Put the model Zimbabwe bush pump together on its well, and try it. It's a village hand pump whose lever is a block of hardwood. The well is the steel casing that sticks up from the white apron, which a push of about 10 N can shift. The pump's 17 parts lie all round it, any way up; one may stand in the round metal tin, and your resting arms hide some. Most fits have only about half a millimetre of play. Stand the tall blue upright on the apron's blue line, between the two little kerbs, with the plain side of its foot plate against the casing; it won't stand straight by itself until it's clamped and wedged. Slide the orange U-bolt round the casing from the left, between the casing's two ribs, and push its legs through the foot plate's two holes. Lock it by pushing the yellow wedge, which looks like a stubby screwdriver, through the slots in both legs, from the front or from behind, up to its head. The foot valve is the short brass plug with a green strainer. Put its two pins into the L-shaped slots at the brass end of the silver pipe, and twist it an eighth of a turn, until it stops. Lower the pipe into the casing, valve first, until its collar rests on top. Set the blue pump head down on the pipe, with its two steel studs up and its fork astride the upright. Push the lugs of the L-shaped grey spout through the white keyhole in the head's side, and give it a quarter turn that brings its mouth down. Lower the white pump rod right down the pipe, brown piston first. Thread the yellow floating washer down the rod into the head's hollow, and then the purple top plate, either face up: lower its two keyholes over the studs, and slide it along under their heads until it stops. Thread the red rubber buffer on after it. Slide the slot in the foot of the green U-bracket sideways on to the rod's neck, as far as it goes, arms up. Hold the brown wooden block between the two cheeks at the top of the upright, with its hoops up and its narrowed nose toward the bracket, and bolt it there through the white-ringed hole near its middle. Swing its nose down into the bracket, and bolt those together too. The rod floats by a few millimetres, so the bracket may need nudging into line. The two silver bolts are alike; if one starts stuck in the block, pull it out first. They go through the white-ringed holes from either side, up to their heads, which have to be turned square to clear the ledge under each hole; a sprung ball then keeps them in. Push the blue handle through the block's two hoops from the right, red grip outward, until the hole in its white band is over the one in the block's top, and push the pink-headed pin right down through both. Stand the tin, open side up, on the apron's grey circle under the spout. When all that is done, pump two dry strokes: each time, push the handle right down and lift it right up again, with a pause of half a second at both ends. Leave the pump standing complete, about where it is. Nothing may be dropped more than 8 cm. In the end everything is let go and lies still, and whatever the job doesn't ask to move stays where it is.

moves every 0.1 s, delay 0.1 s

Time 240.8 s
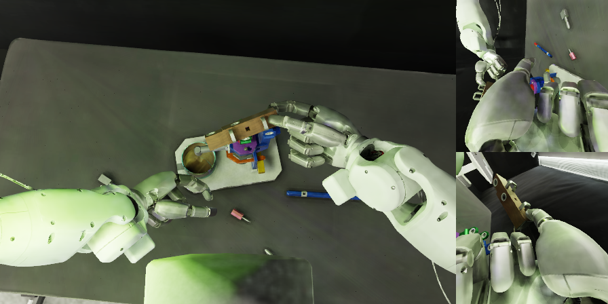C573 R519687320402483513510412453026e615673231 L491722289583549474482568571035e408623260

R524528513471507508490e502495499 L517515491523524504500
R523530513473506508490e501495502 L518519488522525505500
R518525511479505506490 L523525485520526505500
R513523507484504504490 L527530483519526506500e539519521
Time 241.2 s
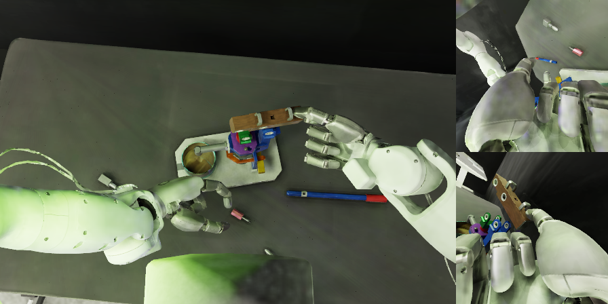C573 R530699326407478531520402491026e616672231 L499729284569564465511538592035e421626268

R508516504489503503490 L534533479518527506500e545522520
R505510502494502502490 L539535478518527506500
R502505501497500501490 L541531478516524505500
Re501493504 L541527478514521504500
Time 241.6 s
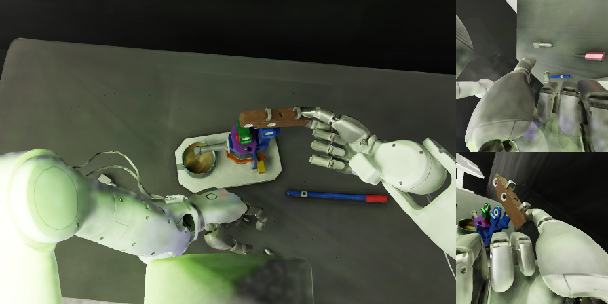C573 R534705327410479538524403504026e616673231 L514743276548579462546514588035e442635275

Re502491504 L535520482512516502500e531519502
R501498501 L529514485509511501500e516518501
L519509492505506501500
L512505494503504500500
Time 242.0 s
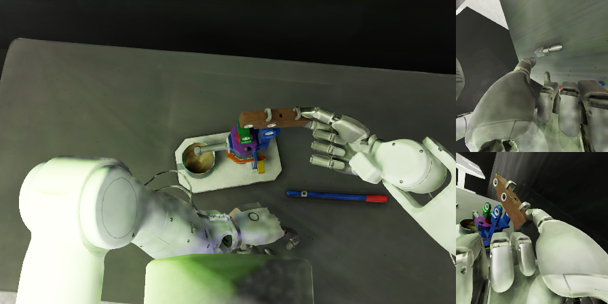C573 R534705327410479537524403505026e616671232 L527751268538586466564502577035e456642275

L506502497
Le493504501
Le492503501
hold
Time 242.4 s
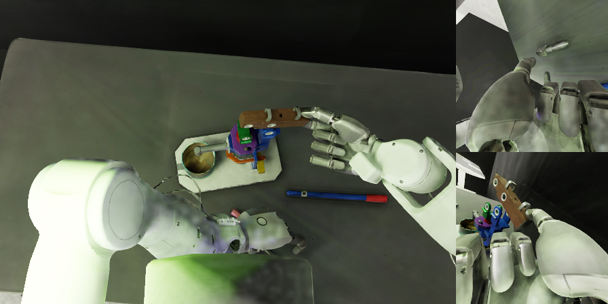C573 R533705327409479537524403505026e616671232 L530751267538586467566500575035e457643275

hold
hold
hold
hold
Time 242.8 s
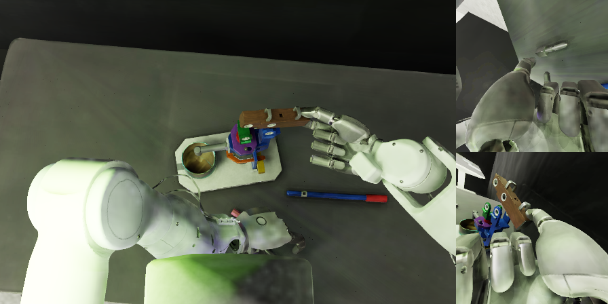C573 R534705327410479537524403505026e616671232 L530752267538586467566500575035e457644275

R499501500
R499502501501499500490
R499503501
R499504501
R499503500
R499503500e500494504
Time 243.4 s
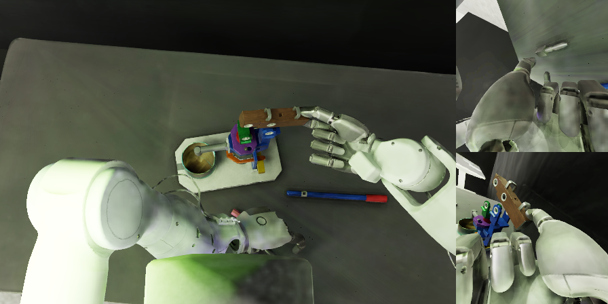C573 R533706328409479536524403504026e615672233 L530752267538586467566500575035e457644275

R499504500500499500490e500493505
R500502501
hold
R500502500
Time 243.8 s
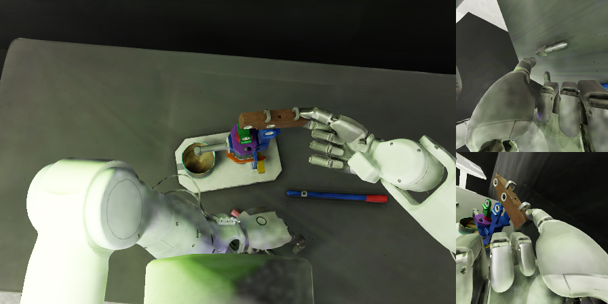C573 R533708328409479536524403504026e615670234 L530752267538586467566500575035e457644275

R500503500
R499504499
R499504499
R500503500e500495503
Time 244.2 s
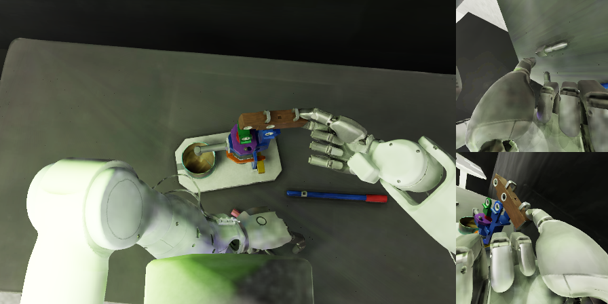C573 R533709328409479536524403504026e615671234 L530752267538586467566500575035e457644275

R500503500e500494504
R500502501
R500503500
R500503499
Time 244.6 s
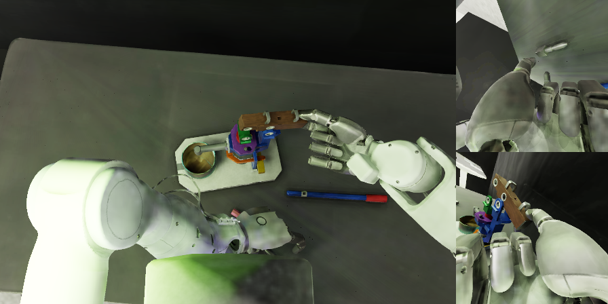C573 R533710328409479536524403504026e615669235 L530752267538586467566500575035e457644275

R499504500
R499504500
R500504499
R500504500
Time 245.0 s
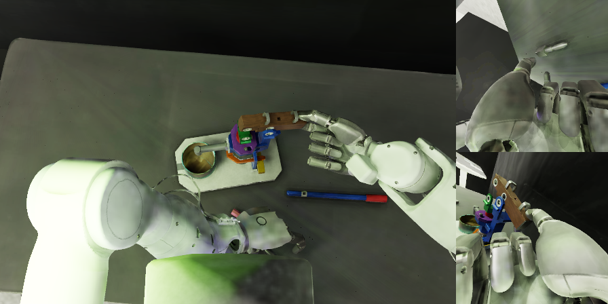C573 R533711328409479536524403504026e615670236 L530752267538586467566500575035e457644275

R499504500e499495504
R499504499e500495504
R500502500
R500503500
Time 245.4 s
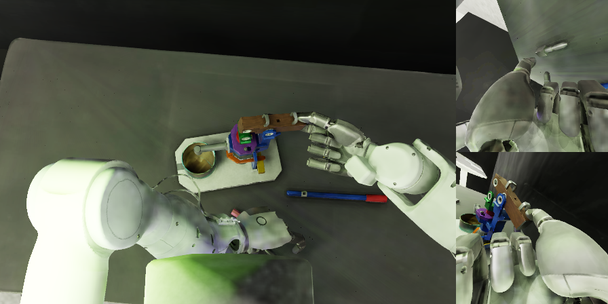C573 R533713328409479536524403504026e615669237 L530752267538586467566500575035e457644275

R500504500
R500504500
R499504500
R499503500
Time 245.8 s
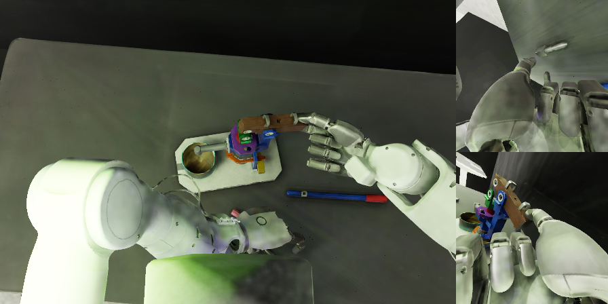C573 R533714328409479536524403504026e614669237 L530752267538586467566500575035e457644275

hold
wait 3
L499505498
L499510495
L500516492500499501500
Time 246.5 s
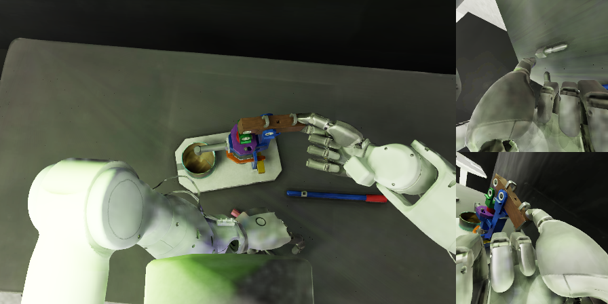C573 R533715328409479536524403504026e614670237 L529753266538586467566500575035e457645275

L500519490e491524501
L501515492500500500492e484523502
L501510498500499500492
L501504499
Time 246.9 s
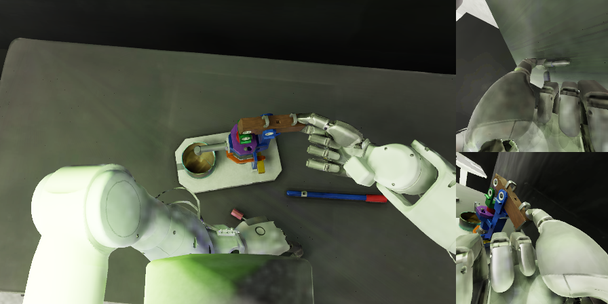C573 R533715328409479536524403504026e614670237 L530760263538587468565500576029e455653276

Le496503500
Le496502500
hold
hold
